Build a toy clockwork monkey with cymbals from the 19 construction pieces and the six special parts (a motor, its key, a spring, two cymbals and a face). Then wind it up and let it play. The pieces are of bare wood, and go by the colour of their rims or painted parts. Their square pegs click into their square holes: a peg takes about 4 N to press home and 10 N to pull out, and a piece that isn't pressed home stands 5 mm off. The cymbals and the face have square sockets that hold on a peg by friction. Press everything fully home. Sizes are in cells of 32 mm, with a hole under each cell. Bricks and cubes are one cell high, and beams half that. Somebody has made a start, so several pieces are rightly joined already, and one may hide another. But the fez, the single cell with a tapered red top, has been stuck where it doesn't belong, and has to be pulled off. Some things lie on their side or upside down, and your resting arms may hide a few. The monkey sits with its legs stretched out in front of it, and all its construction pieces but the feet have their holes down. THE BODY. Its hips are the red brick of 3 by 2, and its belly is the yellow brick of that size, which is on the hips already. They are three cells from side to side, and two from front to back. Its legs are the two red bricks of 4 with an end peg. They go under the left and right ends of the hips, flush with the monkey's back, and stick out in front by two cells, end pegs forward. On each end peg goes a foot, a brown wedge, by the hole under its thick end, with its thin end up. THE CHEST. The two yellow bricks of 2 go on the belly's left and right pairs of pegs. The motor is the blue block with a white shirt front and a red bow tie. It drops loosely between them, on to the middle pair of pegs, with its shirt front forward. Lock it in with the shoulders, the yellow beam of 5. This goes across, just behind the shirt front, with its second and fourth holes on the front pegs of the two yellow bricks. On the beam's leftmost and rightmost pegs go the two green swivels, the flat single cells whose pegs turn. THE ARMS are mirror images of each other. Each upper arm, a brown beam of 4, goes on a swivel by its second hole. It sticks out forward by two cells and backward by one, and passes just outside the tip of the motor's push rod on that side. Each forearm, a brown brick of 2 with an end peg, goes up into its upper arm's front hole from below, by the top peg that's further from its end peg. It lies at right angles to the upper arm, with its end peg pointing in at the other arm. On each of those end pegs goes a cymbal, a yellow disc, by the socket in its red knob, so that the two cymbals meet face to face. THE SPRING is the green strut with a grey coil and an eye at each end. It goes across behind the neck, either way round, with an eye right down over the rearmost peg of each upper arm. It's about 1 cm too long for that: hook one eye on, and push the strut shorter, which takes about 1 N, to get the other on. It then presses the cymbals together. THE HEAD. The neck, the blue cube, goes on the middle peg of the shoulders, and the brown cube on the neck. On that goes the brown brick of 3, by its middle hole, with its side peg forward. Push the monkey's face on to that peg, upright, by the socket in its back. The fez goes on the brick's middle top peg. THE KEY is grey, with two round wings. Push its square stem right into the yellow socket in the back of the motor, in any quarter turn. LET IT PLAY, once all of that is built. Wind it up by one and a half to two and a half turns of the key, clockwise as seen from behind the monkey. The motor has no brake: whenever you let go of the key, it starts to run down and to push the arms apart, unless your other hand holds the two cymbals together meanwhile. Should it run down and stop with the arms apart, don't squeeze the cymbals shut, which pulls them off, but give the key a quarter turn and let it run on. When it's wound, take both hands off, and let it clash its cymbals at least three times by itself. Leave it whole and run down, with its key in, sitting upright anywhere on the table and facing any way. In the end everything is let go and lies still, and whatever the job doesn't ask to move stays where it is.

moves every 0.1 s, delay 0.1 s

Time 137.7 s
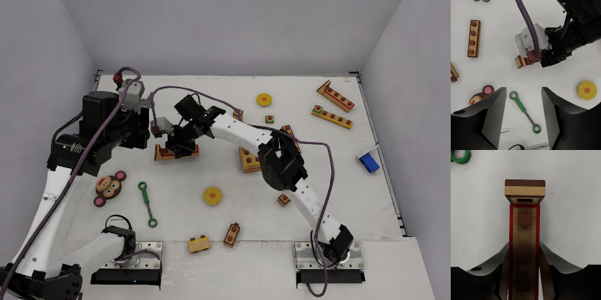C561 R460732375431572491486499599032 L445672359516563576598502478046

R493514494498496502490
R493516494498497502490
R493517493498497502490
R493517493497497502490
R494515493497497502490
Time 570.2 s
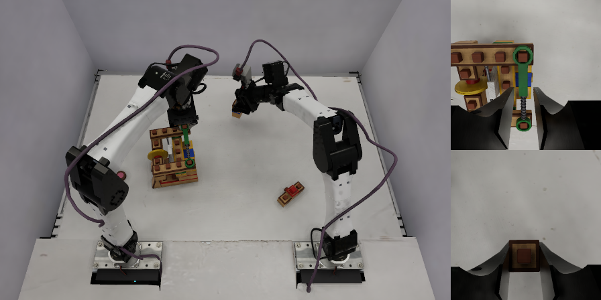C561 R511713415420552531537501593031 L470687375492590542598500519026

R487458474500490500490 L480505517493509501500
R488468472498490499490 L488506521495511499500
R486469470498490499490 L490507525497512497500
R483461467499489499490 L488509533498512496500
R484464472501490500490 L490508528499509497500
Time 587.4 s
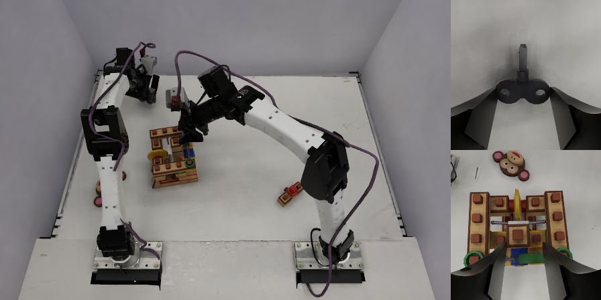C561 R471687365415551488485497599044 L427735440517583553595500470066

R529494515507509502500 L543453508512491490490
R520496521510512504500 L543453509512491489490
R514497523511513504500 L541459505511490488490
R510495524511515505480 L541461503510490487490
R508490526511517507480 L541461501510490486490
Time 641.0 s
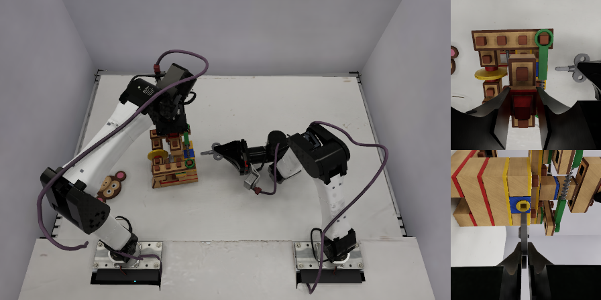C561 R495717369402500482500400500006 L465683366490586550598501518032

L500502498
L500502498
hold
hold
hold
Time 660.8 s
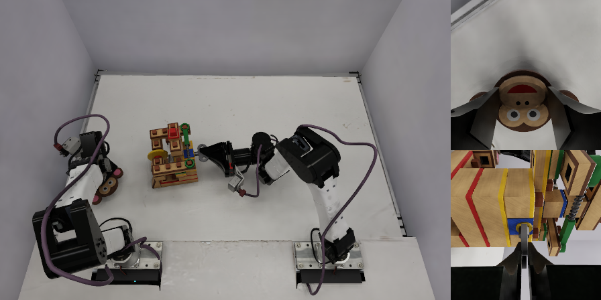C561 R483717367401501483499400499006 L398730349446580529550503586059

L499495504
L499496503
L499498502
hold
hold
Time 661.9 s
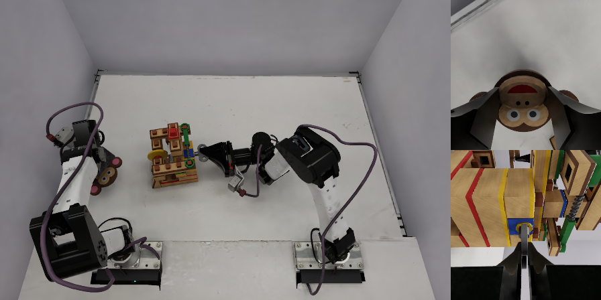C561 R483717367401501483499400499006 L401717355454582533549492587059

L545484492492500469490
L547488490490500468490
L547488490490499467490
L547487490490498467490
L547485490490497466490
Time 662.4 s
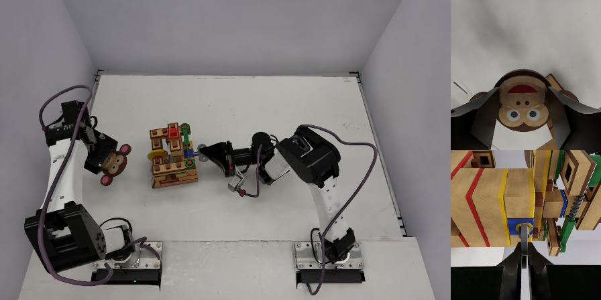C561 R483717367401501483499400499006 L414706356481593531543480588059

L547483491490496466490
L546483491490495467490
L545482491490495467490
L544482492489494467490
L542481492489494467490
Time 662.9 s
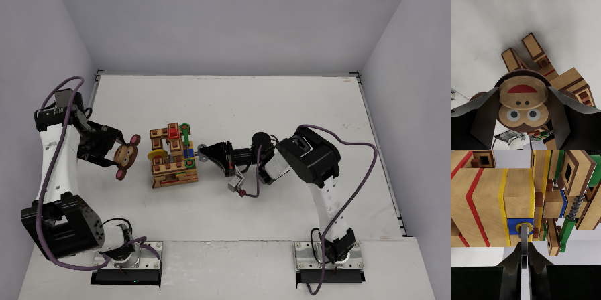C561 R483717367401501483499400499006 L424698356506596526531473591059

L541481493488493467490
L540480494488493467490
L539480495488492467490
L538480496488492467490
L536481497487491467490
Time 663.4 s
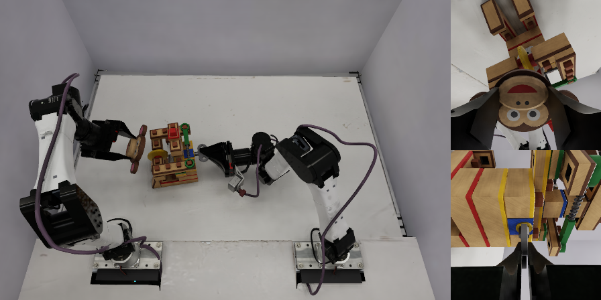C561 R483717367401501483499400499006 L435690357535592520513474596059

L534480499487491467490
L532481501486491466490
L530481502486490466490
L527484503486490467490
L525486505487490468490
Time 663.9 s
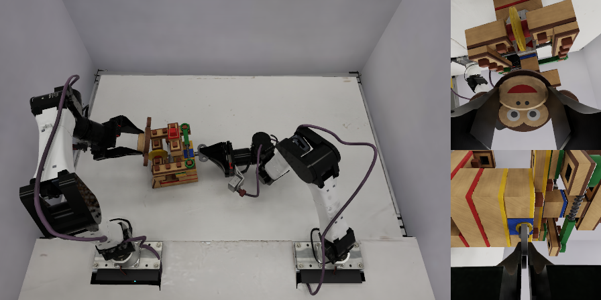C561 R483717367401501483499400499006 L443685359558580515496484599059

L523494504487491470490
L522502503487492472490
L521510501489494477490
L519512502493496483490
L517511503496498487490
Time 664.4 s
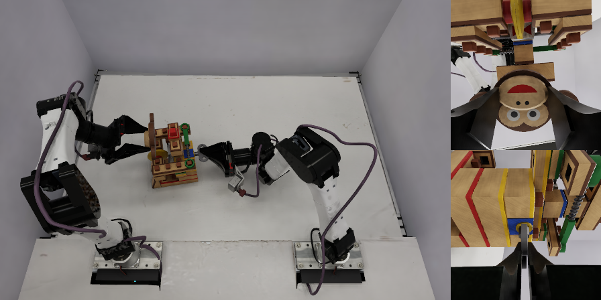C561 R483717367401501483499400499006 L447686360571569514485495599059

L515507502497499489490
L515505500497499489490
L515506499497500490490
L515507497496500490490
L515506497497500490490
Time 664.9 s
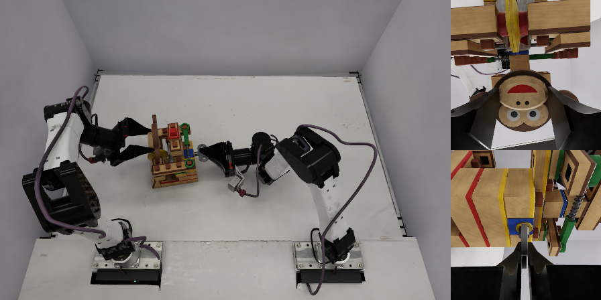C561 R483717367401501483499400499006 L449690362572568515484495599059

L515506497497500490490
L514504496497500490490
L514501496497501490490
L513498495497501490490
L512497494497501490490
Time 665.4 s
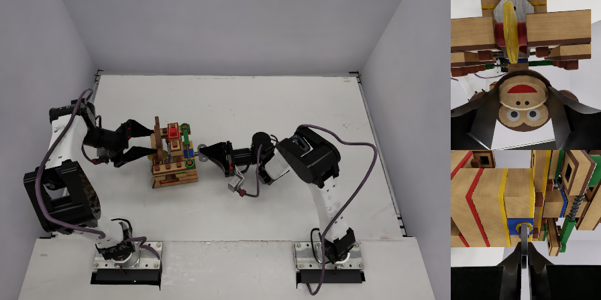C561 R483717367401501483499400499006 L449693363572568516483494598059

L512498494496501490490
L512498494496501490490
L511497494496501491490
L508497496497500493490
L504497498498500495490
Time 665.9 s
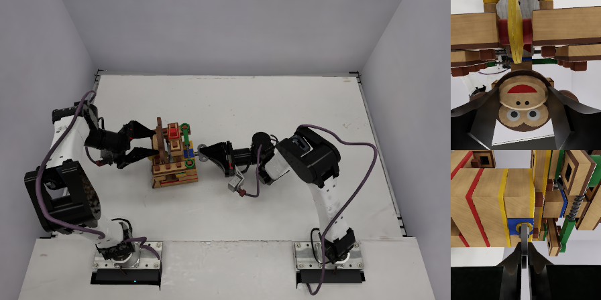C561 R483717367401501483499400499006 L452692362576564515484496599059

L502499498498500497490
hold
hold
hold
hold
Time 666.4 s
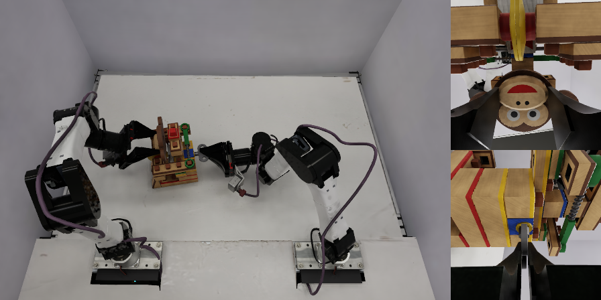C561 R483717367401501483499400499006 L452692361578561514484498599059

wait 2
L499504501
L499506501500499500490
L499509501
L499510501
L499508504
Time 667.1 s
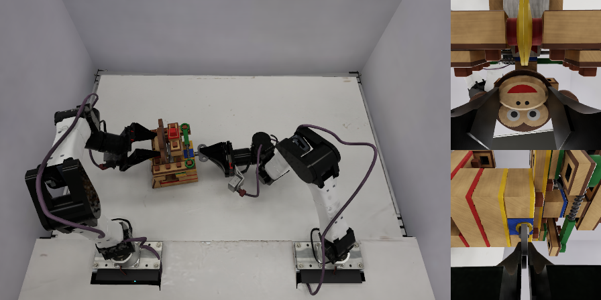C561 R483717367401501483499400499006 L453694360578561512484501599059

L499506505
L499505505
L499505504
L499504504
L499503504
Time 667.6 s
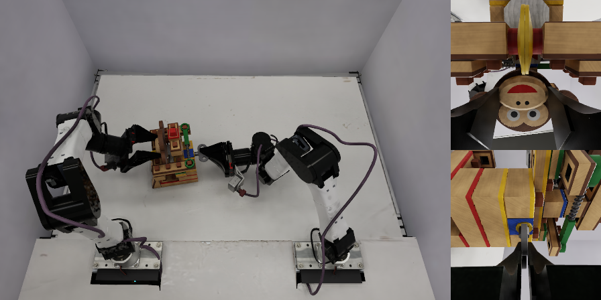C561 R483717367401501483499400499006 L453695360578561513484501599059

L499501504
L499501504
L500501503
L500501502
hold
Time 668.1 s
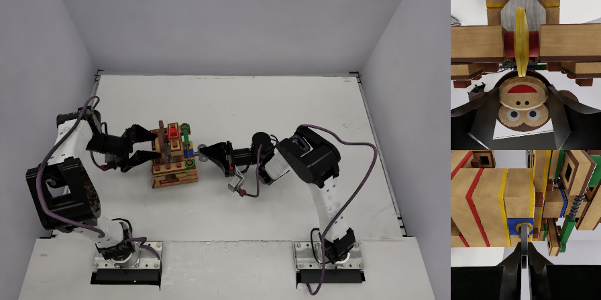C561 R483717367401501483499400499006 L453696361578561514483499599059

hold
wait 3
L501500500
L502500500
L503500501501501499490
L503500501
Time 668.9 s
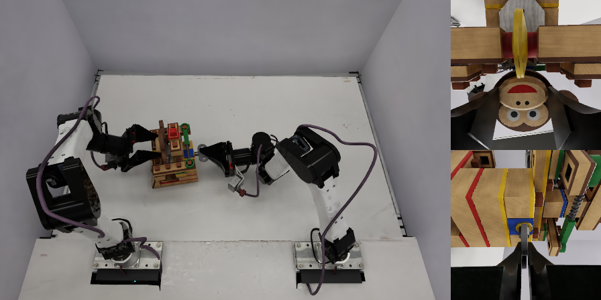C561 R483717367401501483499400499006 L453696361578561514483499599059

L503500501
L503500501
L504499501
L504499502
L503499502
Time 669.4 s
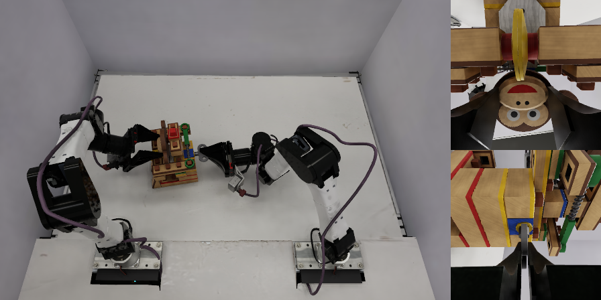C561 R483717367401501483499400499006 L454696362578561514484499599059

L502499501
hold
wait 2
L501499500
L502499500
L502499500500500502490
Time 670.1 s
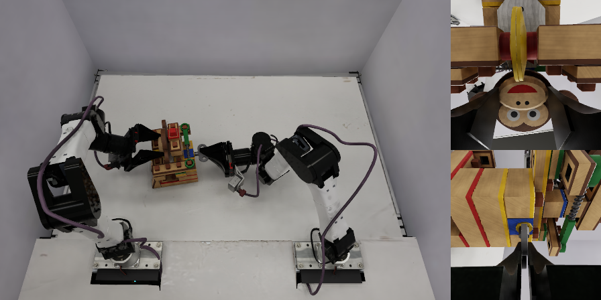C561 R483717367401501483499400499006 L455696362579560513484499599059

L503499501
L503499501
L503499501
L502499501501500503490
L502499501502500503490
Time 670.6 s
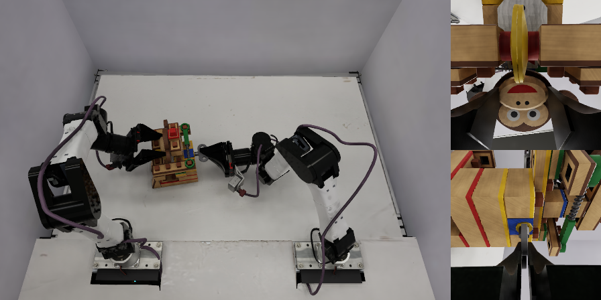C561 R483717367401501483499400499006 L456696362579560513484500599059

L503499501
L504499501
L503499501
L503499501
L503499501
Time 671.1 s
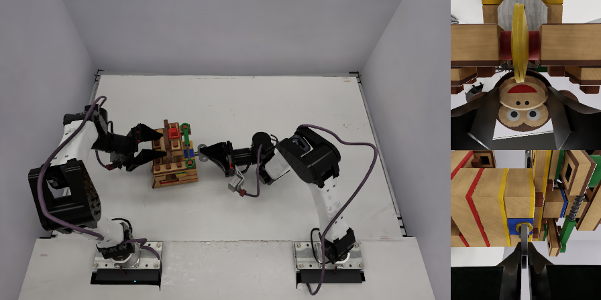C561 R484717367401501483499400499006 L456696362578561513483501599059

L503499501
L502500501
hold
hold
hold
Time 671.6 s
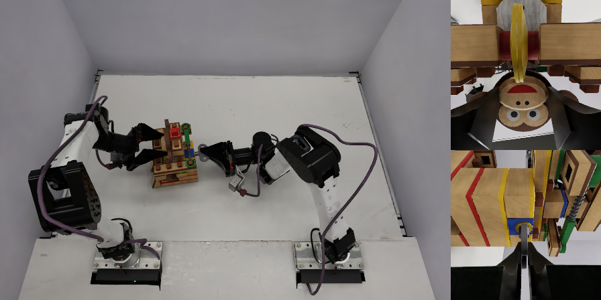C561 R484717367401501483499400499006 L457696362577562514483499599059

hold
L500500501
L499500500500500502490
hold
L499500501500500503490
L499500501
L500500501
L500500501
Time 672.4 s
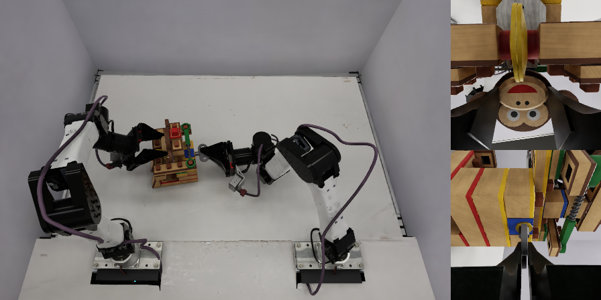C561 R484717367401501483499400499006 L457696362577563514483499599059

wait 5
L498501501
L497501501500500500490
L496502501500500499490
L496502501
L496502501500500499516
L496502501500500499516
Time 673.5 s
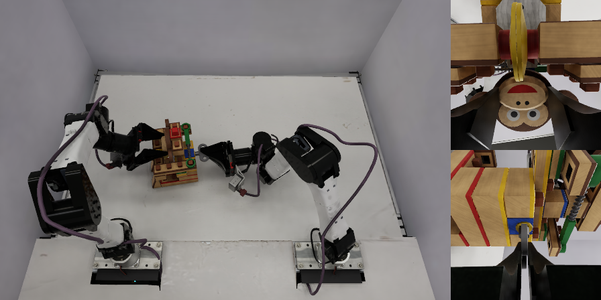C561 R484717368401501483499400499006 L457696362577563514483499598059

L496502501500500499516
L496502500
L497502499
L497502499
L497501499
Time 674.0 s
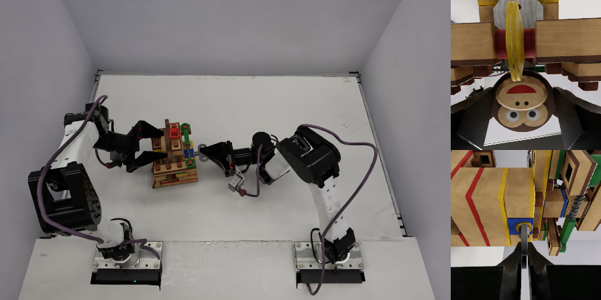C561 R484717367401501484499400499006 L457696363576563515483497599074

L491495497
L485488495
L476484493
L470481493
L467491491499501501460
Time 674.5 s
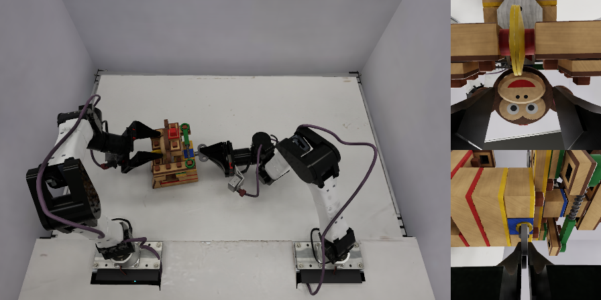C561 R484717367401501484499400499006 L450694363577562516482498598075

L468501488498502502460
L478504488497503502460
L481508488498503504484
L482508490499503505489
L480509491498502506500
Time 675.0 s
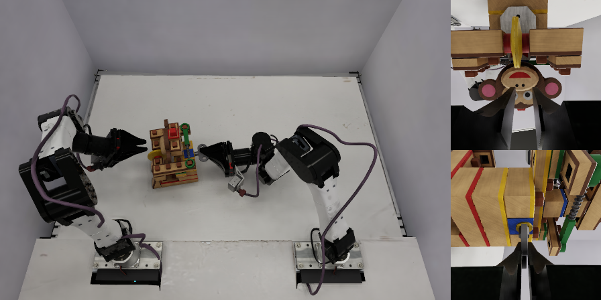C561 R484717367401501484499400499006 L441695360578561515482498598021

L486511493497502505500
L495511494497502505500
L501509495498503504500
L502509496498502504500
L504510496498502504500
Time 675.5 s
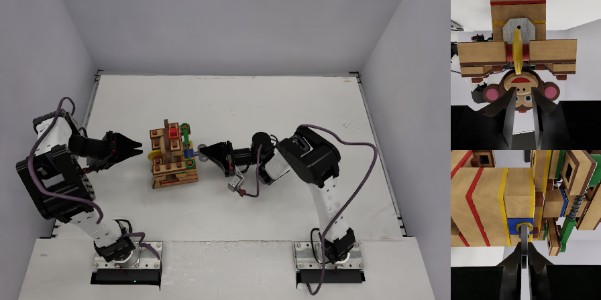C561 R484717367401501484499400499006 L438698360577562516482498598021

L505511496497502504500
L505512496497501503500
L504510497497500503500
L502508497496500503500
L501505498497499503500
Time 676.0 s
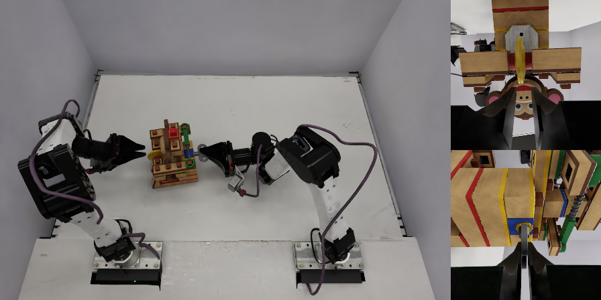C561 R484717367401501484499400499006 L440701360577562514484497599021

L501503498497499503500
L500503497496499503500
L501502497496500503500
L501501496496500503500
L500501496497500503500
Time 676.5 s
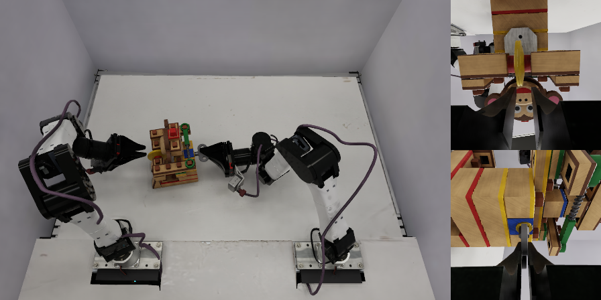C561 R484717367401501484499400499006 L440702360577563514484498599021

L500501497497500502500
L500499497
L500498498
L500497498
L500497499
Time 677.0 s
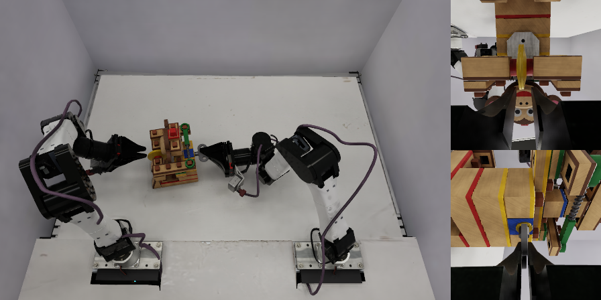C561 R484717367401501484499400499006 L440703359575565512484500599021

L501498500
L500498500
hold
hold
hold
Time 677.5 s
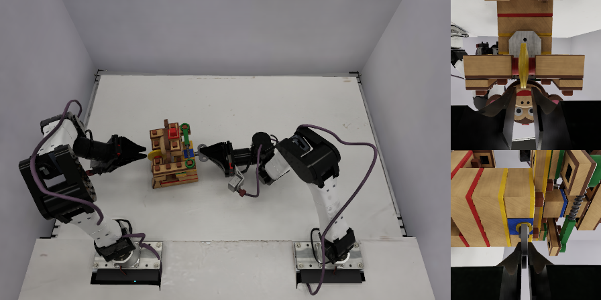C561 R484717367401501484499400499006 L440702359575565512484501599021

hold
L503501502
L505503502
L505503503
L506505503
L506507503
L507508502
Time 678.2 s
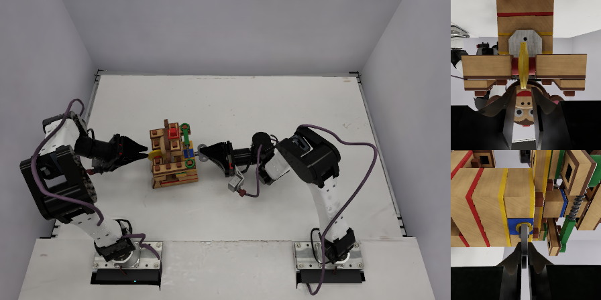C561 R484717367401501484499400499006 L442703359575565511485500599021

L506508503
L505507503
L504505503
L503504502
L502503502501498499489
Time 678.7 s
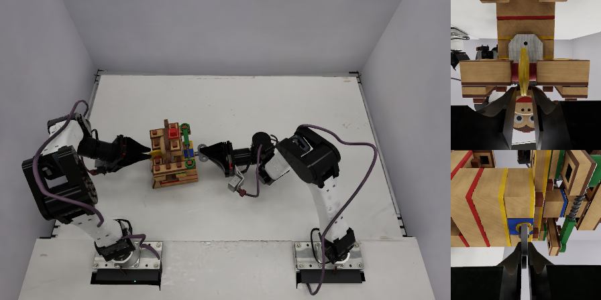C561 R484717367401501484499400499006 L444704359575566511485500599021

L502503502501498499489
L502503502501499498492
L502503502
L501502501
L501501501
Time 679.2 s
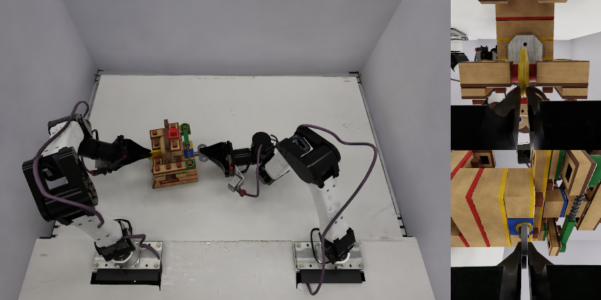C561 R484717367401501484499400499006 L444704359575566512484500599010

L501501501500500499491
L501500501500500499491
L500501500500500499494
L501501500499500499494
L501500500499500499494
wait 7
R500500500489500498494
R500500500479500497494
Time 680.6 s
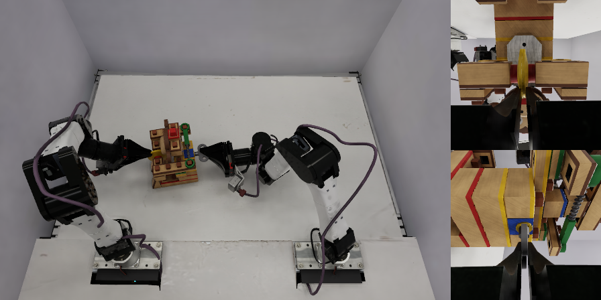C561 R484717367401501484499400500006 L444705360575565513484500599008

R500500500461500494494
R500499500446500491494
R500499500434499489494
R500499500428499487494
R500499500426499487494
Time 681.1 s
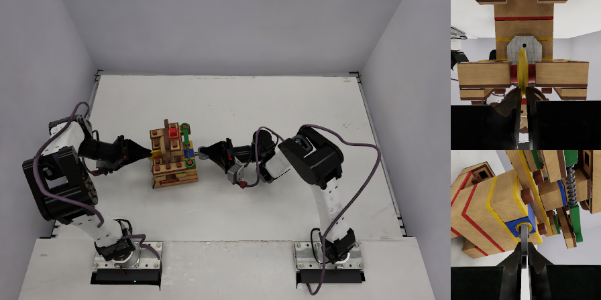C561 R484717367401500484493410543006 L444705360575565512484500599008

R500498499425499487494
R500498499424500486494
R500498500424500486494
R500497500424500486494
R500497500424501486494
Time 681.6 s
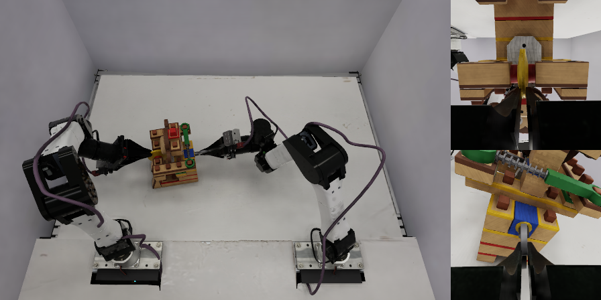C561 R484717366402500482482481597006 L444705360575564512484500599008

R500497501426501487494
R499497501426501487494
R499497502427501487494
R499497502426502487494
R499497503427502487494
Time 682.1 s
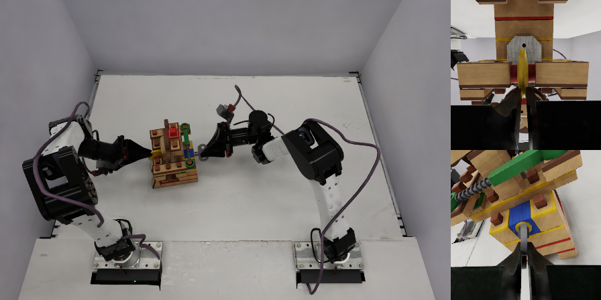C561 R484716366402500481485561578006 L444705360575564512484500599008

R499497503426502487494
R499497504427502487494
R499497504427502487494
R499498505436502489494
R499498505444502490494
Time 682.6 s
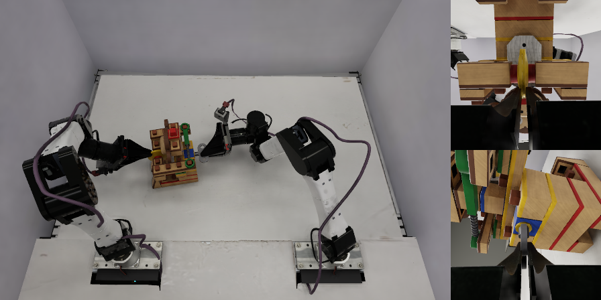C561 R484716366402500481497599515006 L444705360575564512484500599008

R499499506462502493494
R499499506477502496494
R499500506488502498494
R499500506494502499494
R498500506497502500494
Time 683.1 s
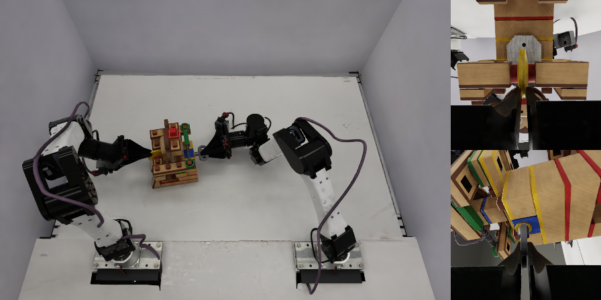C561 R484715366402501481505597476006 L444705360575564512484500599008

R499500506498502500494
R499500506
R498500505
R499500505
R499500505
